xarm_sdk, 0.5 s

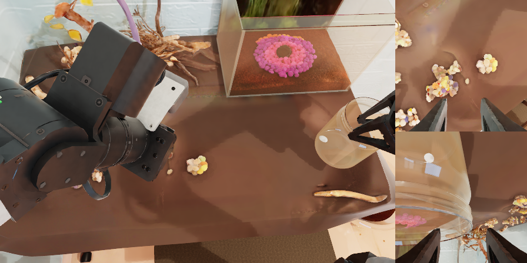R 255 -319 144, 31 46 -83, -72 68 11, 40. L 244 35 170, 41 -29 -87, -59 -81 -1, 28. Camera 52 3 554, 46 -8 -88, -9 -99 4
right.set_servo_cartesian([254.7, -319.4, 143.7, 172.5, 33.3, -137.5])
right.set_gripper_position(375)
left.set_servo_cartesian([244.3, 35.2, 170.0, -179.5, -30.1, -36.2])
left.set_gripper_position(270)

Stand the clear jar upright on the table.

right.set_servo_cartesian([250.1, -316.9, 211.4, 171.2, 32.9, -138.3])
right.set_gripper_position(383)
left.set_servo_cartesian([244.2, 35.3, 170.3, -179.5, -30.0, -36.1])
left.set_gripper_position(272)
